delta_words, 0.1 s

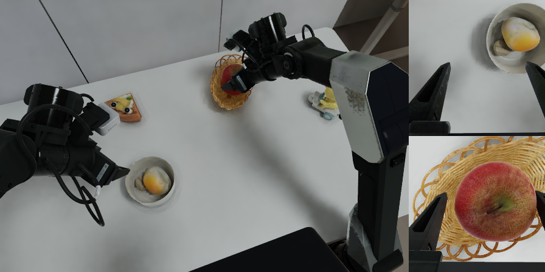R 81 593 477, -46 78 42, 68 0 73, 85. L -185 517 210, 24 91 34, 81 0 -59, 75. Camera 663, 0 89 45, 100 0 0

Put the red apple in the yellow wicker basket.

R right 4 up 26 near 2 tipaway 1 tipleft 1 open 1 L right 0 tipaway 0 open 1
